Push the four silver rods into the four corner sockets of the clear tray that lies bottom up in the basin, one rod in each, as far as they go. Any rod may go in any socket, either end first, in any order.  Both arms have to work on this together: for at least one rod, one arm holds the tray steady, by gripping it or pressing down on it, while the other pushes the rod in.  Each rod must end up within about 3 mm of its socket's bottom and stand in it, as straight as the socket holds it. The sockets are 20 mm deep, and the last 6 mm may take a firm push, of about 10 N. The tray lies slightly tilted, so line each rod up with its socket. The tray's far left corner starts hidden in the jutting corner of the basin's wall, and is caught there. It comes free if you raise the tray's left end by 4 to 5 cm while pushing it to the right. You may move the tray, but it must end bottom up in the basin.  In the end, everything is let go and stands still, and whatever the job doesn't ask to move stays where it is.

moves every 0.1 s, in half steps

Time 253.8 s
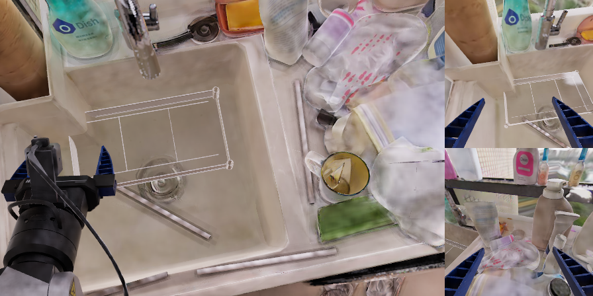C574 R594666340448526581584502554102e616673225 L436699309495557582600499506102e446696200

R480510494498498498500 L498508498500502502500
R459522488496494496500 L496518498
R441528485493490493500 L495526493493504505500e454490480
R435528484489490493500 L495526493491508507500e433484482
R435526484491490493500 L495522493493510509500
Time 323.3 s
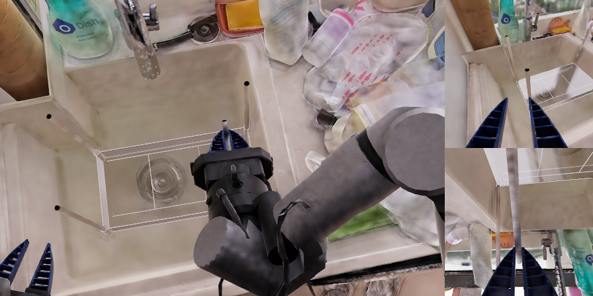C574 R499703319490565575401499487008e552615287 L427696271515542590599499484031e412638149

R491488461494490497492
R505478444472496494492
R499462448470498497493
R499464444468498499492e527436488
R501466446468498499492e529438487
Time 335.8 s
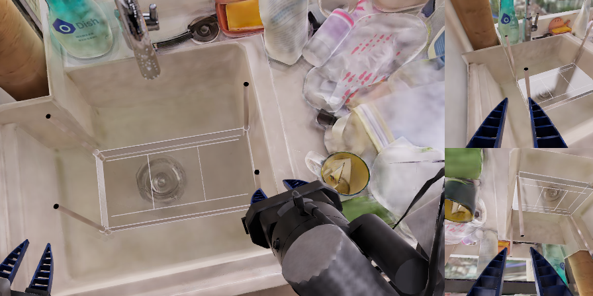C574 R517679292486586549406503467034e581591279 L427696271515542590599499484031e412638149

hold
hold
hold
hold
hold
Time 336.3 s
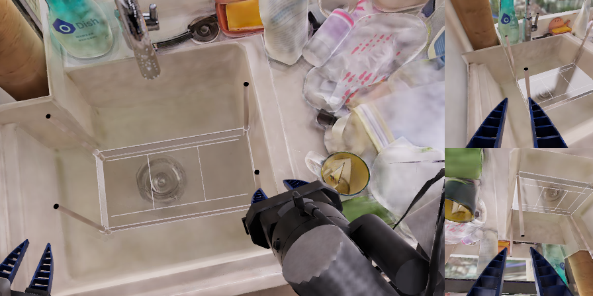C574 R517679292486586549406503467034e581591279 L427696271515542590599499484031e412638149

hold
hold
hold
hold
hold
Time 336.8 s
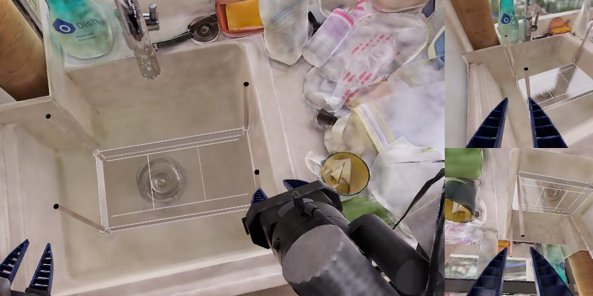C574 R517679292486586549406503467034e581591279 L427696271515542590599499484031e412638149

done
